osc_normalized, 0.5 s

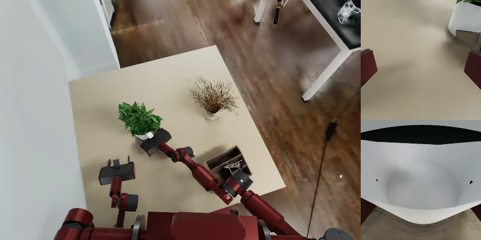R 557 279 20, 59 63 -51, 72 -69 0, 87. L 372 385 107, 76 18 -62, 23 -97 0, 92. Camera 21 55 1321, 44 2 -90, 4 -100 0

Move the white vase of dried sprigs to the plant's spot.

[0.001, 0.001, 0.005, 0.003, 0.004, -0.009, -1.00, -0.004, 0.012, 0.003, 0.000, 0.000, 0.000, -1.00]
